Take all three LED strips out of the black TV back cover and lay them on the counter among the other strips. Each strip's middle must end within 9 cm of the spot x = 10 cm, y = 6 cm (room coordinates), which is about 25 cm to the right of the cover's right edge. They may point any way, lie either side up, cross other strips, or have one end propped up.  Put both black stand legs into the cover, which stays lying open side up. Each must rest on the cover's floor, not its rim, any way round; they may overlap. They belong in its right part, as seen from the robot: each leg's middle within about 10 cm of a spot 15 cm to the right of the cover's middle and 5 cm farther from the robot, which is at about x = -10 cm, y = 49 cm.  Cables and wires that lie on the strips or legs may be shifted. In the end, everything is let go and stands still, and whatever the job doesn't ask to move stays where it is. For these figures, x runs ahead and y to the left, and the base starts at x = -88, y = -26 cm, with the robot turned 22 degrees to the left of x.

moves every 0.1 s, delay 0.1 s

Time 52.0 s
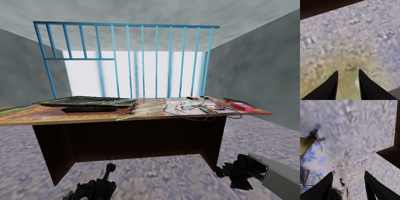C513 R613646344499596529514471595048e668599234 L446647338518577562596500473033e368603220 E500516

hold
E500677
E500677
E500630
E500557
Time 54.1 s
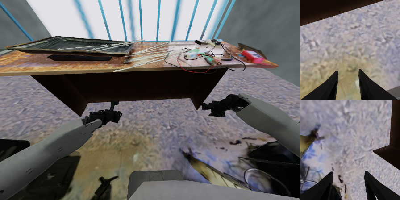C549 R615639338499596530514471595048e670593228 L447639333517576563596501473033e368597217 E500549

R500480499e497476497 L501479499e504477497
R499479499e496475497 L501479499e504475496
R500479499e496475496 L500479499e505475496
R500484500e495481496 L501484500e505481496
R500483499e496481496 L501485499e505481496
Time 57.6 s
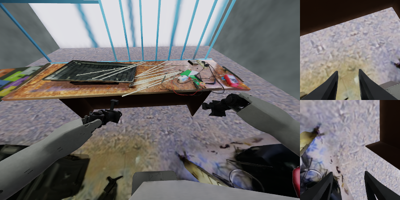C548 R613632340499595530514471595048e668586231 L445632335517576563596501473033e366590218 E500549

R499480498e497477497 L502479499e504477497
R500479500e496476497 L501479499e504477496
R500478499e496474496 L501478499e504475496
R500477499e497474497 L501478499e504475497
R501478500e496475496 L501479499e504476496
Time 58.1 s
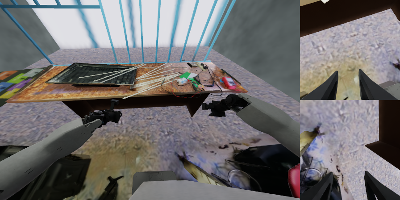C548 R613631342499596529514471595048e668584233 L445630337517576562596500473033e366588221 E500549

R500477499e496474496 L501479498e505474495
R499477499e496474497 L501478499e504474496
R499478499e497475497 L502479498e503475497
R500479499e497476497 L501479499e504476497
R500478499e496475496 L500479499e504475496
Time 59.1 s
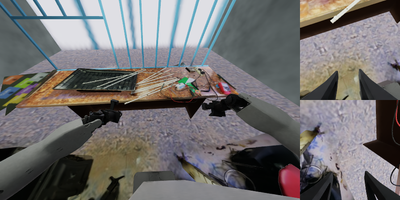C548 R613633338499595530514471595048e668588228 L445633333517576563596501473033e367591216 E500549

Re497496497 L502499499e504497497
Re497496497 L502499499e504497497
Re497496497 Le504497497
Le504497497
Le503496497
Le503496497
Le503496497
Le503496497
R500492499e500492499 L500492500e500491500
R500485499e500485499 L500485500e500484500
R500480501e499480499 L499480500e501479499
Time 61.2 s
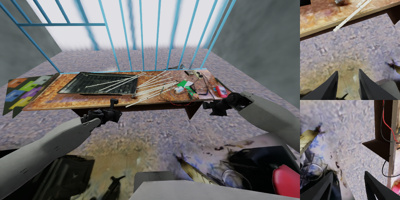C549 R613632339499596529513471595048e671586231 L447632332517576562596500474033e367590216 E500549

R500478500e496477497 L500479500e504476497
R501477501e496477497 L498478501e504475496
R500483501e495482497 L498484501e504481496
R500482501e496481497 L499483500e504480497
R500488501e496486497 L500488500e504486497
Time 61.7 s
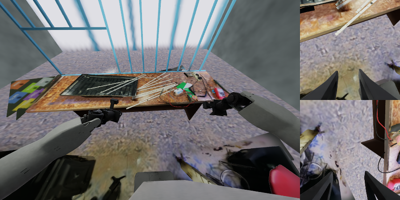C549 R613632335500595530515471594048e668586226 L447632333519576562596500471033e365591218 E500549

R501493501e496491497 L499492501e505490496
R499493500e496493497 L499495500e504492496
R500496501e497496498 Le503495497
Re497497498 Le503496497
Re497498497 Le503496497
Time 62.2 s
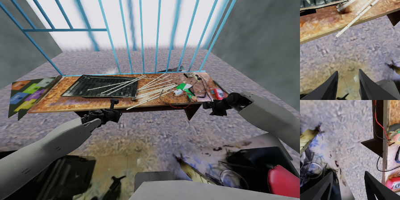C548 R613630336499596529515471595048e668585227 L446630333518576563596501472033e365589218 E500549

R500498500
R500498500
R500498500
R500498500
R500498500
R500498500
R500498500
R500498500
R500498500
R501498500
R501498501
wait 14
B505501499
B510502499
B514504499
B518505499
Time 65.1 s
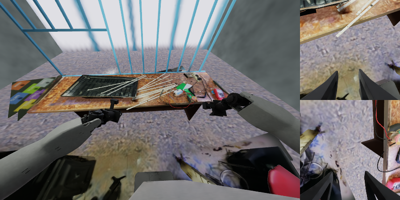C549 R614631338499596529514471595048e670585229 L447630333517576563596501473033e367589217 E500549

B519506499
B520506499
B520506499
B520506499
B520506499
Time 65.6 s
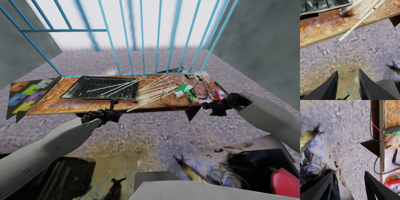C549 R613634334500596529516471594048e667588224 L445634332518576562596501471033e363593217 E500549

B519506499
B519506499
B519506499
B519506499
B520506499
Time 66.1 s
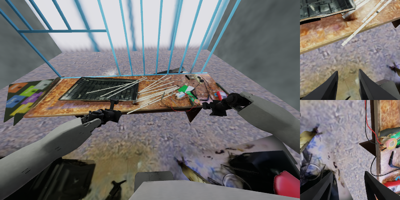C548 R612631342499596529514471595048e668585234 L445631337517576563596501473033e366589220 E500549

B520506499
B520506499
B520506499
B520506499
B519506499
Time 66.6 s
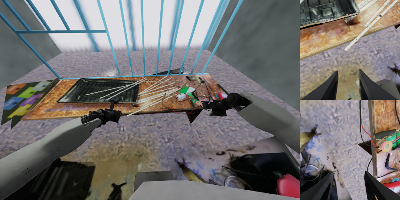C549 R611632336499596529514471595048e668586228 L444632331517576563596501473033e365590215 E500549

B519506499
B519506498
B519506498
B520506499
B520506499
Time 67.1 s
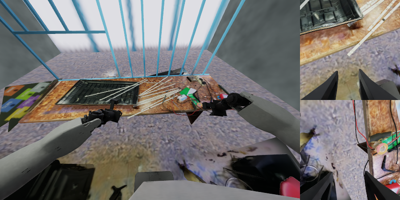C549 R616634335499596529514471595048e672588227 L449634330517576563596501473033e369593214 E500549

B520506499
B520506499
B520506499
B519506499
B519506499
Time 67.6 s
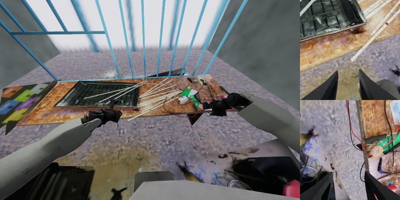C549 R614631337499596529514471595048e670585228 L447631333518576563596501472033e367589217 E500549

B519506498
B520506498
B520506499
B520506499
B520506499
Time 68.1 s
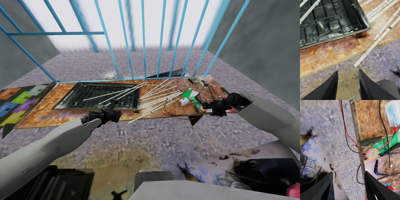C548 R611632338499596529514471595048e668586229 L444632332517576563596501473033e365590216 E500549

B519506499
B519506499
B519506498
B519506498
B520506499
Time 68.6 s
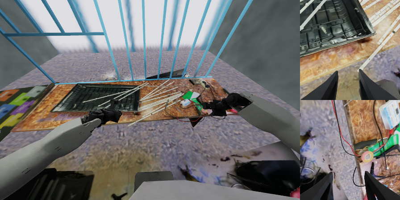C549 R612629337499596529513471595048e669583228 L445628330517576563596501473033e366587214 E500549

B520506499
B520506499
B520506499
B520506499
B519506498
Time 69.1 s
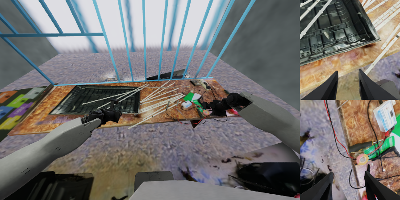C548 R614630337499596529514471595048e670584228 L447630333518576563596501472033e367588217 E500549

B519506499
B519506499
B519506499
B520506499
B520506498
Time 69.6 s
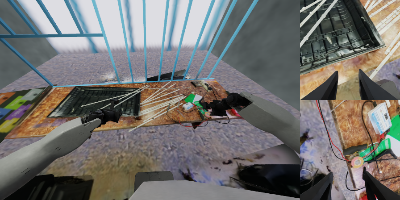C548 R613632339499596529514471595048e669586230 L446632334517576563596501473033e366590218 E500549

B520506498
B520506499
B520506499
B520506499
B519506499
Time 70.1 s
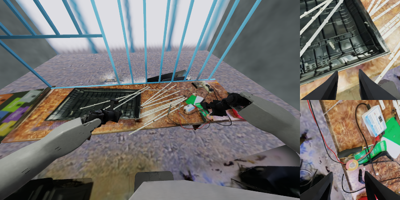C548 R611632339499596529515471595048e666586229 L444632335518576563596501472033e363590220 E500549

B519506499
B519506499
B519506499
B520506498
B520506498
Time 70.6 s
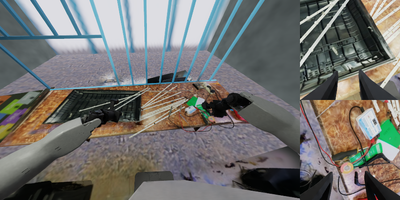C549 R613633335499596529515471595048e667587226 L445632332518576563596501472033e364591217 E500549

B520506499
B520506499
B520506499
B519506499
B519506499
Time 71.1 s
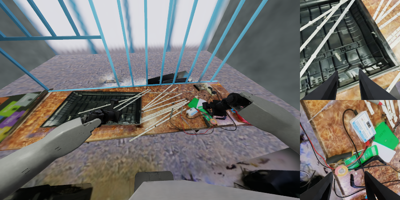C549 R612631337499596529515471595048e667585228 L445630334518576563596501472033e364589219 E500549

B519506498
B520506498
B520506499
B520506499
B520506499
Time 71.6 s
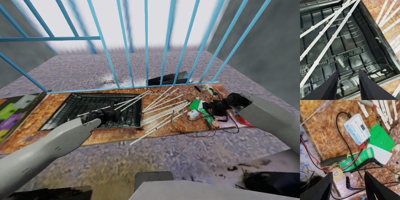C548 R610631338499596529514471595048e666585229 L443630333517576563596501473033e363589217 E500549

B519506499
B519506499
B519506498
B520506498
B520506498
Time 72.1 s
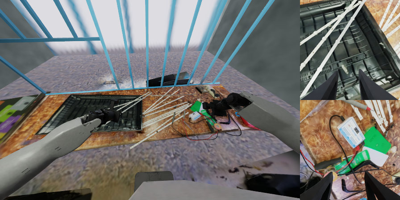C548 R614633341499596529514471595048e670587232 L447633337518576563596501472033e367592221 E500549

B520506499
B520506499
B519506499
B519506499
B519506499
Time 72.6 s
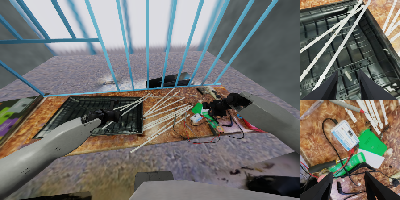C548 R612631341499596529513471595048e669584232 L445630335517576563596501473033e366589218 E500549

B520506499
B520506499
B520506499
B520506499
B519506499
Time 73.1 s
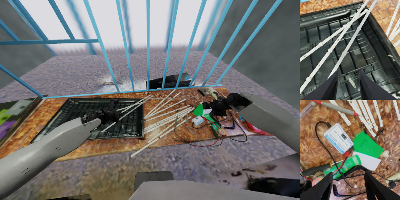C548 R614630339500596529516471595048e668584230 L446630337518576562596501471033e365588222 E500549

B519506498
B519506498
B519506499
B520506499
B520506499
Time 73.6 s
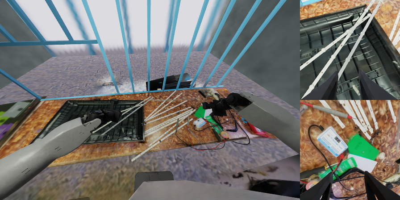C549 R610632336499596529514471595048e666586227 L443632332517576563596501472033e363590216 E500549

B520506499
B520506499
B515505499
B510504499
B505502499
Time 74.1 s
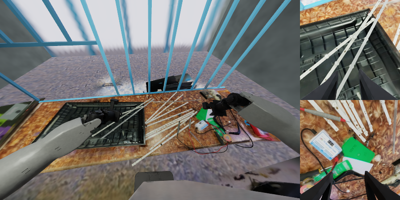C548 R615630335499596529514471595048e671584226 L447630330517576563596501473033e368589214 E500549

hold
hold
hold
R505499499 L502501501499501500500
R510499498 L503503503499503501500
R523502495499499501505 L507508507497507502500e502500514
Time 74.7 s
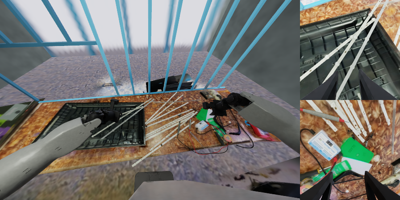C549 R614634338499595530513471595048e671587229 L447635331517577562596500472033e368593216 E500549

R534505492498498501505 L511512510496510502500e504500520
R552508489498498500512 L514515518495514504500
R548509488497498500510 L516518524494517505500
R546510488497498500506e507481478 L513509519496510502500e508502529
R542509489497498500500e504489480 L507499510499504500500e499487519
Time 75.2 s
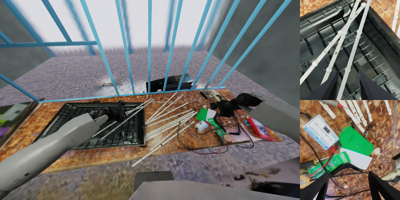C549 R626634337497595530512471595061e674580223 L452646335525584549589501454033e371597224 E500549

R548509489497498501511e501497477 L506501513498508502500e500487522
R549510488497498501511e499502477 L501500513499506503500
R564513485497497502506e496511472 L507506519498509504500
R574514483497497502509e495515471 L514513515496512503500e506489534
R581517480496497502509e494517472 L517518514494515504500e507483540
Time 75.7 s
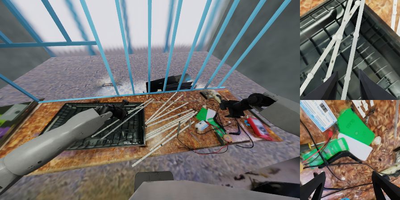C549 R642634337495595529508471595072e675579217 L455650338528587542583500444033e372595233 E500549

R577518480496498502512e494513478 L512512521496513504500e508482540
R561516483496500501507 L511509522496513504500e509482540
R535513487497499501507 L509506519497511504500e507483535
R524504493499498501505 L507503516498509503500e506483529
R517499498 L505500512499506502500e503484522
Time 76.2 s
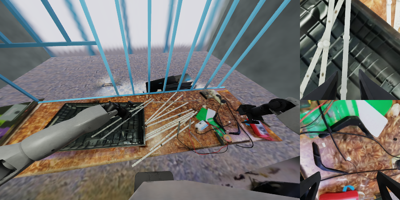C549 R671640332492597525505476597087e673584210 L460657341530590531574499433033e374592243 E500549

R511500498 L502494511501503501500e501484515
R504499499 L500490510
L499492506
R499497501 L500495503
R499497501 L500497501
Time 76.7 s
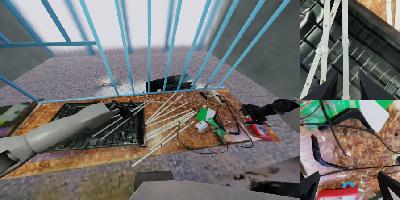C549 R675641331492597525504476597089e673584209 L461658344530591530571500430033e374588248 E500549

R500498500 L500497501
L500498500
L500498500
R500498500 L500498500
L500498500
L500498500
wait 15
L499502501
L499506502
L499515503
L498523503499499500500e503498507
L501524500e504496509
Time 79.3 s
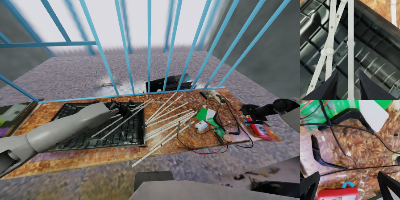C549 R675640331492597525504476597089e673584209 L459660346530590531572500431033e374588249 E500549

L501519500
L501505507
L500502506
L500502501
Le500494504
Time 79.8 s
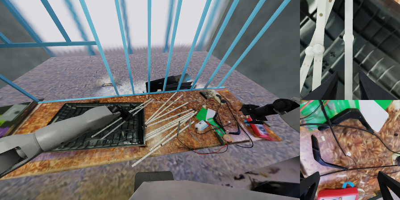C549 R675640331492597525504476597089e673584209 L460669345530591529572498431033e375588251 E500549

L501500500500500500467e500494504
L500497503500500500467
L500496503501500500482
L500498501500500500490
L501499499500500500490
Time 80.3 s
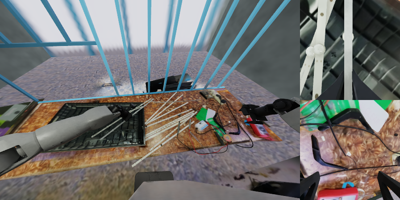C549 R675640331492597525504476597089e673584209 L459669345530591530572499431011e375587251 E500549

L501500499500500500490
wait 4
L501494500
L502490500
L507482498
L512474498
L519470498e501486511
L522472497e502485514
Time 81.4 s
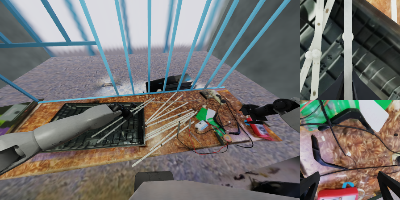C549 R675640331492597525504476597089e673584209 L463663344530591530572499431011e375586252 E500549

L520474498
L519478499
L512486499
L507492498e501485509
L503495499e500485508
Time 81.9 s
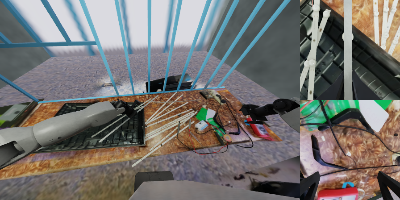C549 R675640331492597525504476597089e673584209 L471655343530591530572499431011e376583256 E500549

L501492503
L500491505
L500494503
L500497501
L500497500
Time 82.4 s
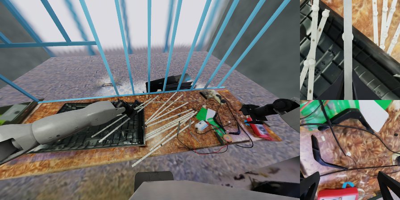C549 R675640331492597525504476597089e673584209 L471655343529591530572499431011e376580259 E500549

L500497500
L500498500
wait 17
L505498501
L510498502500501501490
L524498503500503500490
L536498505500504500490e519499527
L550498508500505500490e528501536
L560494511501506500490
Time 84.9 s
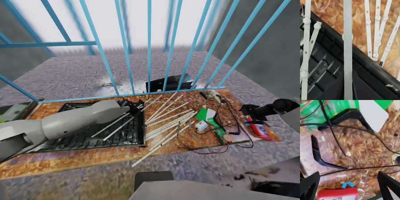C549 R675640332492597525504476597089e673584209 L481655345530591529570499429011e381581265 E500549

L568494512501507500490
L571498508499507500490
L572498509500507500490e552502544
L574497511500507500490e556497544
L578494513501508500490e561495543
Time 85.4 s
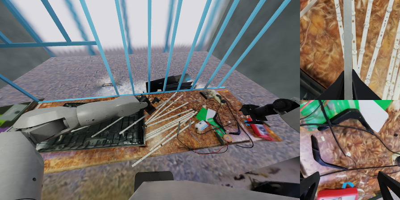C549 R675640331492597525504476597089e673584209 L510654351533591526563499422011e400585284 E500549

L581495513501508500490e566497540
L584497511500508500490e571497537
L587498510500509500490e576496534
L588504510500509500490e580498530
L588510511500509500490e584500525
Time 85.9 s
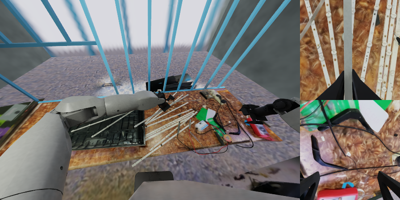C549 R675640331492597525504476597089e673584209 L539653358535591523555500417011e424584299 E500549

L572526508500507501490e573508516
L557540505500505501490e562516507
L535545501500503500490e543521500
L517543497e524523494
L501538492
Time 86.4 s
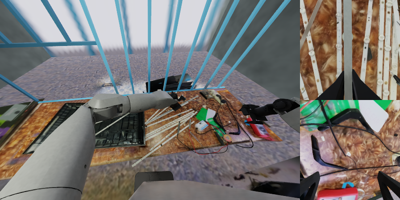C549 R675640331492597525504476597089e673584209 L562663364538590523549502413011e447587305 E500549

L496529496
L498517499
L500510500
L503502499e503508496
L502501498e502508496
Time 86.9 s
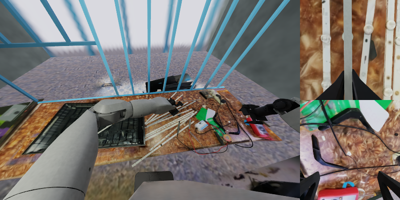C548 R676637328492597525505476597089e673581205 L562672359537591521548501413011e450590301 E500549

L501500498499500500514
L499504495499500501512
L498505495499500501510
L499503496
L499502498
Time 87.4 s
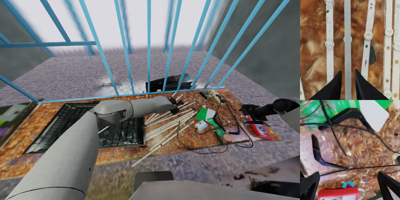C548 R676637328492597525505476597089e673581205 L563671360538590522548501412021e450591301 E500549

hold
hold
hold
L500494500
L500489500
L500475501
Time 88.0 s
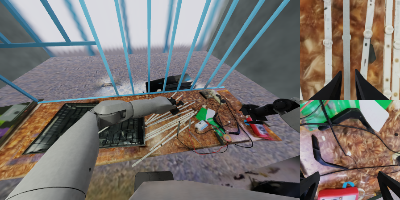C548 R676637328492597525505476597089e673581205 L563671359537590521548501412021e450591301 E500549

L500464501
L492451502
L483441505
L459454502501497500500
L440472500501495500500
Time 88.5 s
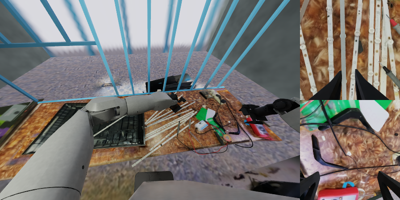C548 R676637328492597525505476597089e673581205 L560654356537591520548500412021e442586301 E500549

L427488497500494501505e434479487
L420499493500494501505e432478482
L421498494501494501505e433480477
L422493494501494500500e434484471
L421490496502494499500e434484466
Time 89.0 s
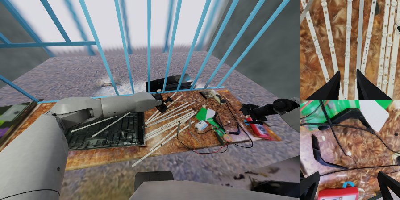C548 R676637328492597525505476597089e673581205 L530652351534591521554499416026e416580293 E500549

L417494494501494499500e434485461
L414495492501494499500e435486455
L411496491500493500500e437486451
L409496490500493500506e439486446
L408497489500493500506e441486442
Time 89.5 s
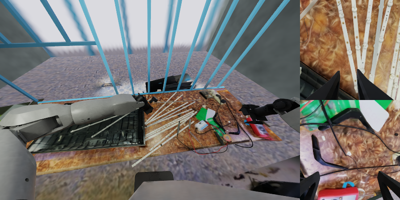C548 R676637328492597525505476597089e673581205 L501649348534591525560500420028e393575278 E500549

L406497489501493500505e444486439
L405498488501493500500e448486436
L408500489500494500500e454487438
L411501491500495500500e460487441
L422502494500496500500e469488450
